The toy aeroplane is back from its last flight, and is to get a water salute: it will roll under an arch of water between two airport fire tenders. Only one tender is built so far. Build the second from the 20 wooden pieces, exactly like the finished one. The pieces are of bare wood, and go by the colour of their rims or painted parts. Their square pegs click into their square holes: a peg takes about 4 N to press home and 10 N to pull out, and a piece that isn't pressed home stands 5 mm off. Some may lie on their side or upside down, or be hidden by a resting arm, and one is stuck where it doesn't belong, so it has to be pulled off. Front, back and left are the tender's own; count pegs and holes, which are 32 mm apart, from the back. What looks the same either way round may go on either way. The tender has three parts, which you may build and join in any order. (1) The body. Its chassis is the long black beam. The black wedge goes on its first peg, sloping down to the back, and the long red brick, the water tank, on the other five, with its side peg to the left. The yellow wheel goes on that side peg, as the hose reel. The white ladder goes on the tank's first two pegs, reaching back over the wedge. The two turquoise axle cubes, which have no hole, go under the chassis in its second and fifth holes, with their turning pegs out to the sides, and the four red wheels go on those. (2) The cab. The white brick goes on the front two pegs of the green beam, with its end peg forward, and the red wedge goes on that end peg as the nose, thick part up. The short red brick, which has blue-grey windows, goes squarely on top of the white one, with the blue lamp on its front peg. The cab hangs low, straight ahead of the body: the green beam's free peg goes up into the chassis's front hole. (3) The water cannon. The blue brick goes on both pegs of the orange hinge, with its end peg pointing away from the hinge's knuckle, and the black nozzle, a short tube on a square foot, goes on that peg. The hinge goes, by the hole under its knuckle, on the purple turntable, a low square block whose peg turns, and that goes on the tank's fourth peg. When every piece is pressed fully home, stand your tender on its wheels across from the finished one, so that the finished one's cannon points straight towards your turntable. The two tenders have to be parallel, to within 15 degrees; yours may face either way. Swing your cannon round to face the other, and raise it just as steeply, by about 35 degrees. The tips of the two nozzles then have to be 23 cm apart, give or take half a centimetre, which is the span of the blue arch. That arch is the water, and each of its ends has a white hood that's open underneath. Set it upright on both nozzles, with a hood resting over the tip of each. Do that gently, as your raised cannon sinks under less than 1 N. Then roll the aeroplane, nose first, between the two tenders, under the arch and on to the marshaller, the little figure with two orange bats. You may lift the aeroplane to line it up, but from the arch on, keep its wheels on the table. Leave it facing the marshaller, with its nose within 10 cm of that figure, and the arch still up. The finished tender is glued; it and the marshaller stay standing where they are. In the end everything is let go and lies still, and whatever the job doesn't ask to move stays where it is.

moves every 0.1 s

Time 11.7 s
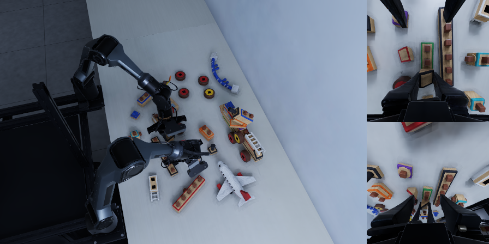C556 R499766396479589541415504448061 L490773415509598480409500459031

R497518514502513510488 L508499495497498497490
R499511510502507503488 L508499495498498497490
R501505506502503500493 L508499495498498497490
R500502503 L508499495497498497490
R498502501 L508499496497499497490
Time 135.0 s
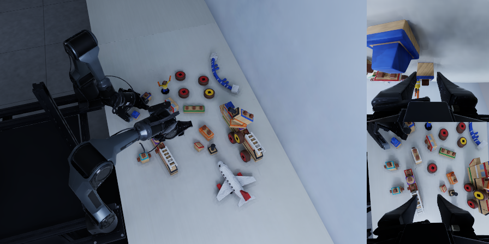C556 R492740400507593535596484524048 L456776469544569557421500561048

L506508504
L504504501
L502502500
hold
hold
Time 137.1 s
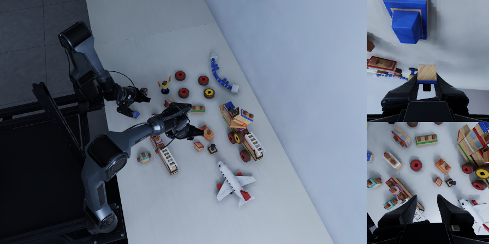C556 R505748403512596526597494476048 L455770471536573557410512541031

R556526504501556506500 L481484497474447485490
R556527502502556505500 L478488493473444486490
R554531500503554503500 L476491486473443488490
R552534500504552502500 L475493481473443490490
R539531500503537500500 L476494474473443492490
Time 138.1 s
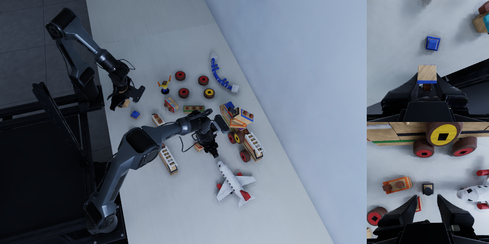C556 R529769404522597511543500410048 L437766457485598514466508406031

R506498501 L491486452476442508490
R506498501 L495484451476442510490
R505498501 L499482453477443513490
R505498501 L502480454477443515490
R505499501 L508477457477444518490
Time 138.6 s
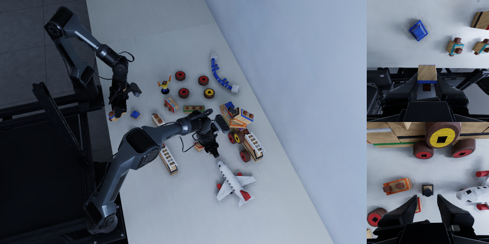C556 R530768404523597511543500410048 L434761438478590463554479418031

R503499501 L514475460476445519490
L522472465475446520490
L528469468474446521490
L536465475473448520490
L541461481472449519490
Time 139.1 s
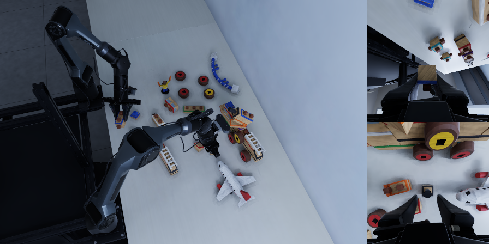C556 R530768405524596511542500409048 L441754426496571429597485479031

L542461489474456515490
L540461494475462512490
L532466498480472508490
L525471500484480505490
L514480500490489502490
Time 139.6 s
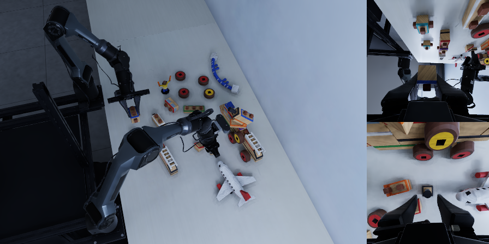C556 R530768405524596511542500409048 L454743423526550417595503531031

L507486499494494500490
L503490499496498499490
L502491499497499499490
L501492499
L501492498
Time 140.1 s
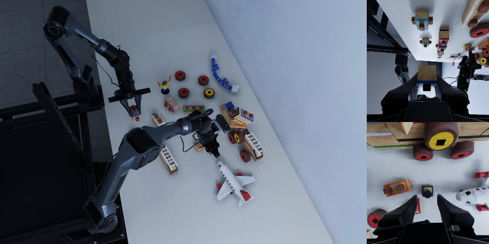C556 R530768405524596511542500409048 L456741423529547417593506535031

L501493499
L501495499
L501497500
hold
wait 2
R503509501
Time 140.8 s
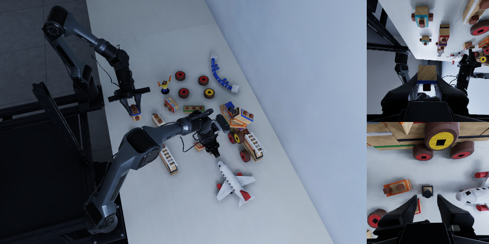C556 R530768405524596511542500409048 L456740423529546416593506536031

R505517501
R506522502
R507522501
R506516501
R506510501
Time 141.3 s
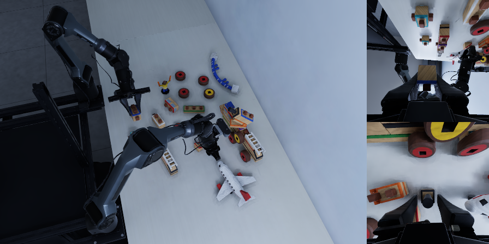C556 R532777405523597511543500410048 L456740423529546416593506536031

R504504501
R503500500
R503499499
R502499499
R502499499500500500474
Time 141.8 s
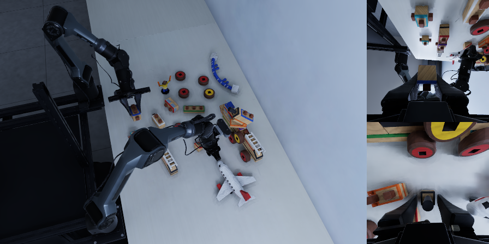C556 R532777405523597511543500410042 L456739423529546416593506536031

R502499499500500500474
R502500499500500500486
R500500499500500500491
R500501500500500500491
R499501500500500500491
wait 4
R499494500
R499488501
R496475496502504502490
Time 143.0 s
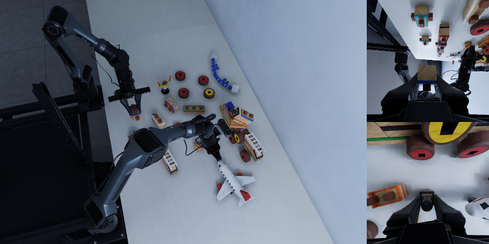C556 R533776405524597511542500409031 L456739423530546416593506536031

R493462491503508504490
R479450484510519511490
R464446477515529517490
R445448480520536525490
R432452486523539530490
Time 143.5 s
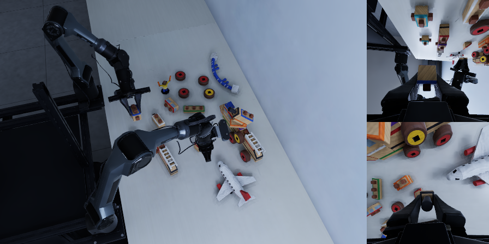C556 R522757399512597521510520403031 L456739423530546416593506536031

R423458497524538534490
R419461504524536537490
R417464510523534540490
R416464514523533542490
R417465517521532545490
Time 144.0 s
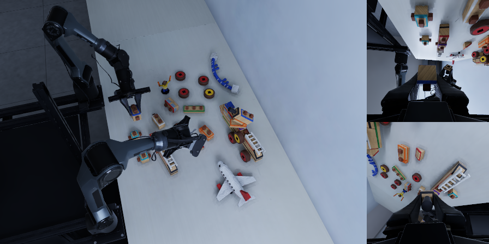C556 R491742400485584551446537424031 L456739423530546416593506536031

R418466519521531548490
R425470519518530549490
R432473518516528549490
R448481520511520538490
R462487521508513527490
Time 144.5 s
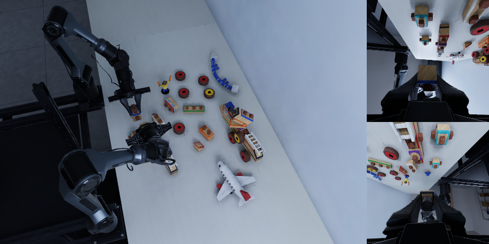C556 R466733407469558575409504459031 L456739423530546416593506536031

R477491518505506515490
R488494514503504507490
R494495508502502503490
R496497505502501503490
R496496503502500503490
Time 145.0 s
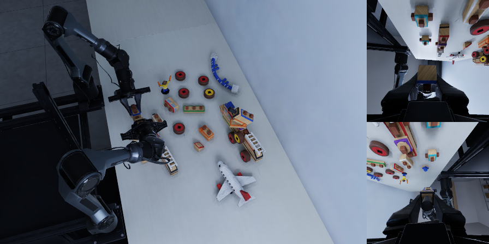C556 R463733410468554578407498463031 L456739423530546416593506536031

R496496502
R496497502
R496497502
R496497501
R496498501
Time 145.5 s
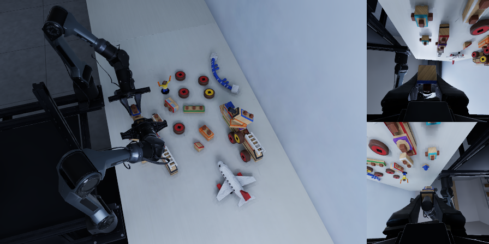C556 R463732411468553579407498464031 L456739423530546416593506536031

R496499500
R497499500
hold
hold
hold
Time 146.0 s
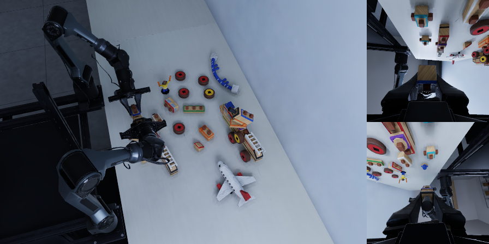C556 R462732411467552579407497463031 L456739423530546416593506536031

hold
R498501502
R496502504500499501490
R497503504
R499503504
R500502504
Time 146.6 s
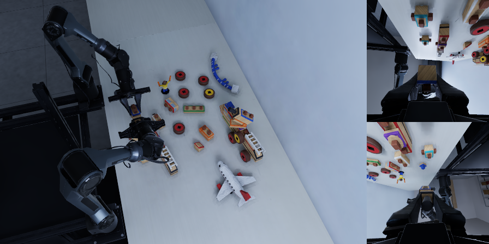C556 R460732412465551578408495462031 L456739423530546416593506536031

R500502505
R501502504
R501501503
R500501503
R500501502
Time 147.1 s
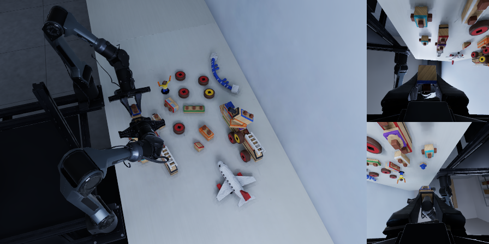C556 R460732412465551579407495463031 L456739423530546416593505536031

R500501502
R500501502
hold
hold
L499499498
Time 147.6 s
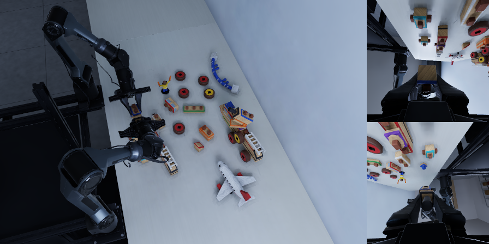C556 R461733413466552579407496463031 L456740424530546417593505537031

L499499498
L499499498
L499499498
L499499498
L499499498
L500499499
L500499498
L499499499
L500499499
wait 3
R500499498
R501499495502499500490
R503499496
R504500497
R504501499
R505501499
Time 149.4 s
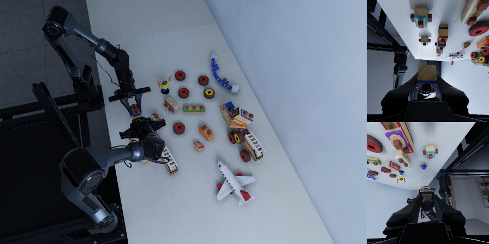C556 R461733412465551579408497461031 L456740423530546417593506537031

R504500499
R503499499
R502499501
R501499502
R501499502
R501500502
R501500502
R501500502
R501499502
R501499502
R501499502
R501499502
R501499502
R501499502
R501499502
R501499502
R501499502
R501499502
R501499502
R501499502
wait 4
R501499502
R500499499
R500499496499501501490
R502499497
R503498498
R503498498
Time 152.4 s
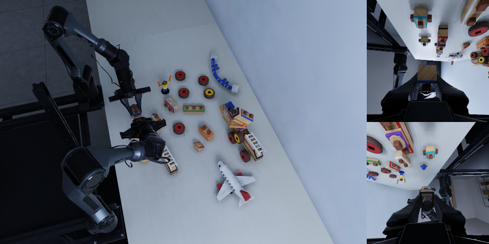C556 R461733412465551579408496461031 L456740423530546417593506537031

R503498499
R503498499
R502498499
R501498500500500501490
R501499502
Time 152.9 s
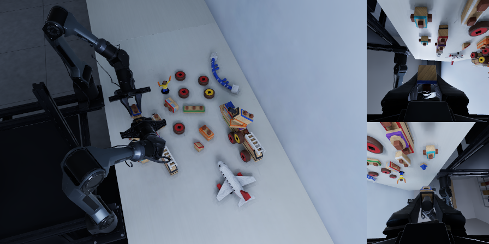C556 R461733413465551578408496461031 L456740423530546417593506537031

R500499502
R500499502
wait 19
R500499499
R500499496
R501498497
R502498498
R502498498
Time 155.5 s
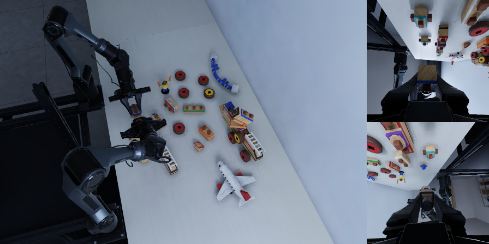C556 R461733413464551578408496461031 L456740423530546416593506537031

R502498499
R501498499
R501499499
R501499501
R500499502
R500500502
R500500503
R500500503
R500500502
R500500502
R500500502
R500500502
R500500502
R500500502
R500500502
R500500502
R500500502
R499499502
R500499502
R500500502
R499500502
R500499502
R500499502
R500500502
R500500502
R500499502
R500499499
R500499497
R500499497
R501499498
R501498498
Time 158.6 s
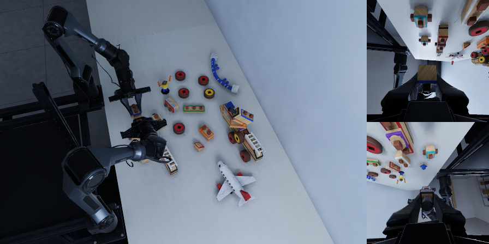C556 R461733413464551578408495461031 L456740423530546416593506536031

R500498499
hold
R502500499 L501502503
R502501499 L501503504
R502501501 L501503503
R502502501 L501503503
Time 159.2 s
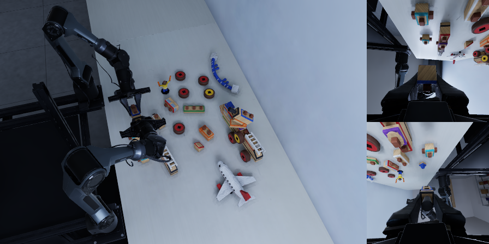C556 R461732413463550578409495460031 L456739422529545415594506535031

R502502501 L501502503
R502502501 L501502503
R501501500 L501502502
L501502502
hold
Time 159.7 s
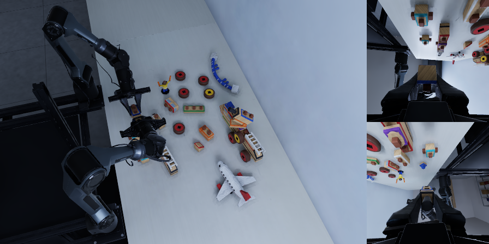C556 R461733413464551578408495460031 L456739423529545416593506536031

hold
hold
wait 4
R497500502 L499498498499501500490
R494500505 L499496496
R492500505500500501490 L499493495497501499490
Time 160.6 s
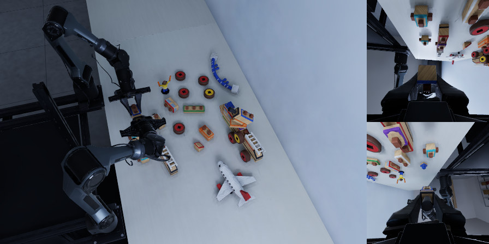C556 R461733414465551579408495462031 L456739423530546416593506536031

R491499504 L500489493496502499490
R491498503501498502490 L500488492495502498490
R491498502501497502490 L500487492495502498490
R491498502501497502490 L500487492495502498490
R491498502501497502490 L500487492495502498490
R491498502501497502490 L500487492495502498490
R491498502501497502490 L500487492495502498490
R491498502501497502490 L500487492495502498490
R492498502501497502490 L500487492495502498490
R496498498501498501490 L501491495497501499490
R500497495500499501490 L501496498499501499490
R501497494 L501498500
R503497492500500500490 L501500501500500499490
R502497493
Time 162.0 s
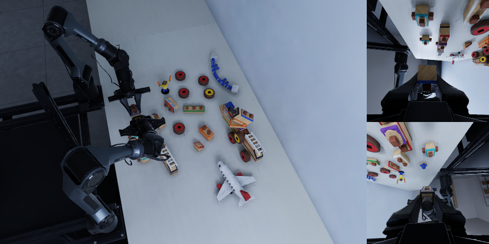C556 R460733415465551579407495463031 L456739423530545416593506536031

R502498494
R502499494
R502499494
R502499494
R501499494
R501499495
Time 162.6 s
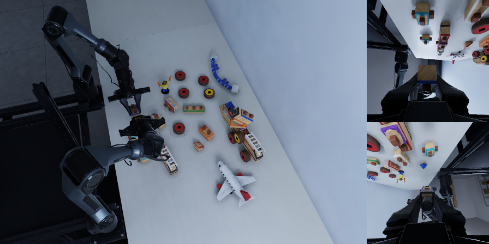C556 R460732414465551579408495462031 L456739422529544415593506536031

R502500496 L501502501
R502501497 L501502502
R502501497 L501502502
R502501498 L501502503
R502501498 L501502503
R502501498 L501502503
R502501498 L501502503
R502501498 L501502503
R502501498 L501502503
R502501498 L501502503
R502501498 L501503503
R502501498 L501503503
R500500500500500500490 L501502503
R498499501 L501503503
R498500501500500500518 L501503503
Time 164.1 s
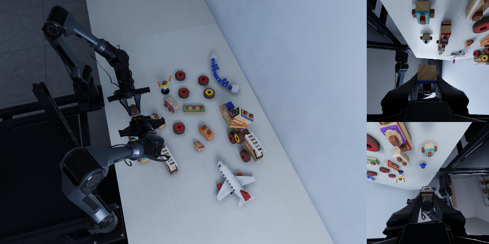C556 R460732414464550579408495462034 L456738422529544415593506535031

R499500501500500501518 L501502503
R499500501500500500512 L501502502
L498500498
R500501502 L498499497
R500501502 L498499497
R500501502 L498499498
R500501502 L499499498
R501501502 L499499498
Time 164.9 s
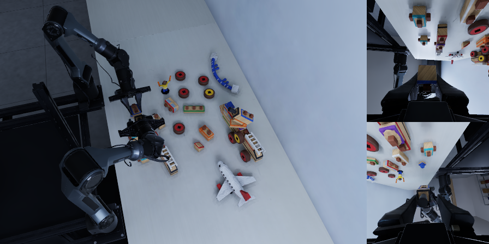C556 R460732413464550579408494461048 L457739424531545416593504537031

R504498497 L499499498
R506495492 L499499499
R509488483500499497500
R511482475501498495500
R511473474502493477500 L512496500501499500490
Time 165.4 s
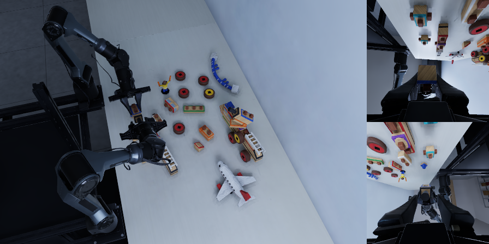C556 R463729408466552578408499461048 L457739423530545416593505536031

R511467477502488460500 L525493502503497499490
R517465480501487447500 L546481511507493492490
R526467483500488442500 L562472521512489486490
R538474488496488440500 L568460529514486482490
R547479491494489439500 L569451534514484479490
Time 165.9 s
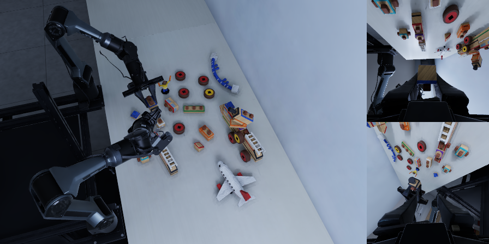C556 R469717400494567574438556445048 L476729428544548424589488545031

R556499500487486442500 L567444536514482479490
R563515506482483445500 L565439537513482478490
R559539513477480455500 L568443531511484481490
R553557517474479464500 L571450525509486484490
R541569517473477473500 L572485511505489495490
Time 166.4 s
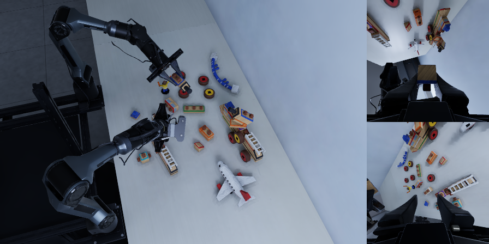C556 R489731403522580556494558419048 L503708438568544441573462556031

R532573516474475478500 L571514501502492504490
R523573514476473481500 L561544491500495512490
R517573513477471482500 L551560485499497516490
R513561513481471483500 L539564484499498516490
R510551513485472484500 L531563485499498515490
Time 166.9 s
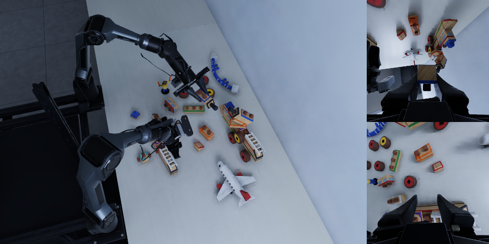C556 R495762406523591535537525411048 L523731433559557443578479560031

R508531513490477486500 L523560486498499514490
R508517513495481488500 L518558486498499513490
R507506510498488491500 L513554487498498512490
R506501508500493494500 L509550488499498511490
R505499507501496497500 L507540490499499507490
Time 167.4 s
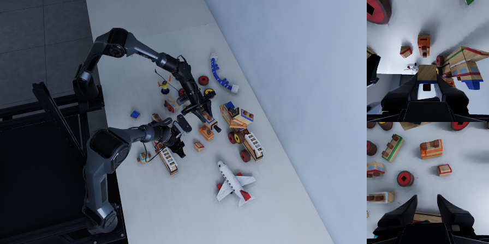C556 R497769408526591533555514418048 L526758428546567442579499561031

R504499506501498498500 L506532492500499503490
R504499505 L506519495
R504499505 L507509496
R503499504 L507501499501499496490
R502499503 L507498501501498497490
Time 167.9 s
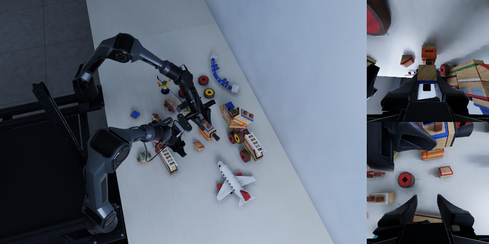C556 R497768409527590534557514419048 L526766425543569441579502561031

R501499502 L506497503501498497490
L506497502
L506497502
L505498503
L504498502
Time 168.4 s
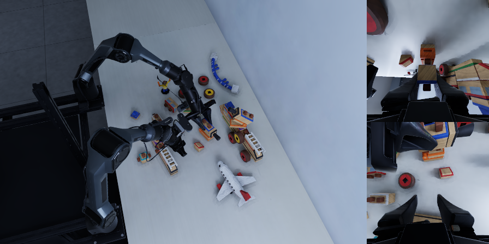C556 R498768410527590534557514419048 L527766425544568442579501561031

L503498501
L502499501
L501499500
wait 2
L499502498
L498504496500501501490
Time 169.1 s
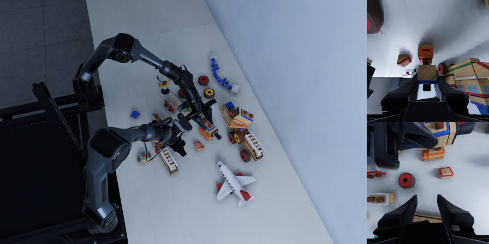C556 R498768410527590534557514419048 L528766425546568443578499562031

L498505498
L499505501500500501490
L500505502
L500504502
L500506502
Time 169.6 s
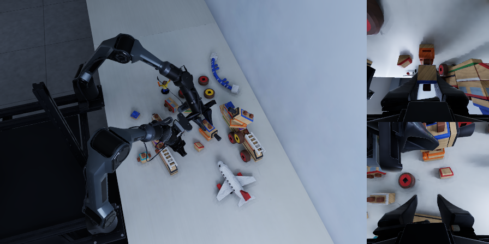C556 R498768410527590534557514419048 L527766425545568443579500562031

L499507502
L499506502
L499505502
L499504502
L499504502
L499505502
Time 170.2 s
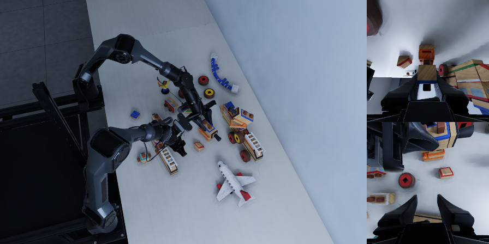C556 R498768410527590534557514419048 L527767425546568442579499562031

L499504502
L500503502
hold
hold
hold
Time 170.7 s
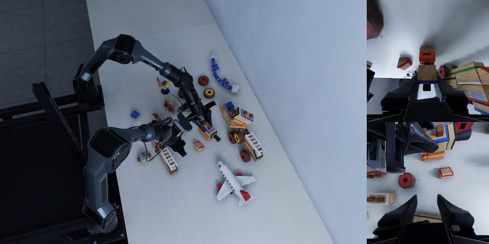C556 R498768410527590534557514419048 L527768425545568443579500562031

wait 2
L498508500501501501490
L495516499501501502490
L492524501502501504490
L489530503503501506490
L486536505504501508490
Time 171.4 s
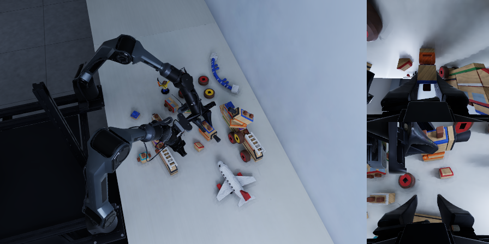C556 R498768410527590534557514419048 L527769425545568442579500561031

L482543506505501509490
L481545506505502510490
L479547507505502510490
L479545506505502510490
L480543506505502510490
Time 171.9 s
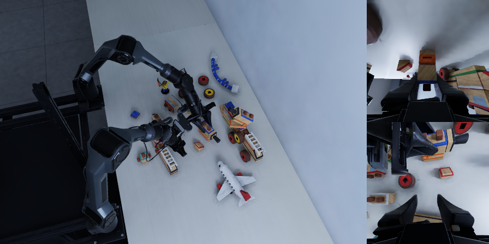C556 R498768410527590534557514419048 L527770425545569443579500562031

L481541506504502509490
L481542506505502509490
L487526504503501506490
L495509501501500503490
L498501499500500502490
L501493498499500500490
L501494499
L500496499
L500496499
L500496499
L500496499
L500496499
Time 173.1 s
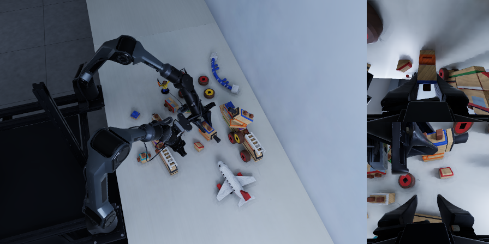C556 R498768410527590534557514419048 L527770425545569443578501563031

L500496499
L500496499
L500497499
L500497499
L501497499
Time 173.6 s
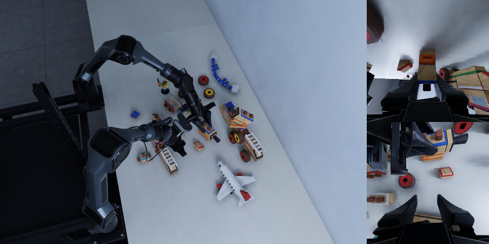C556 R498768410527590534557514419048 L527770425544569443578501562031

L501497499
L501497499
L501498500
L501498500
L501498500
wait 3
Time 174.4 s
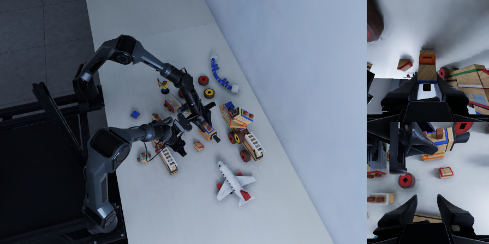C556 R498768410527590534557514419048 L527769425544569443579501562031

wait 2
L500501500
L499502500
L499502500500500501519
L499502500500500501519
L499502500500500501512
L499503500
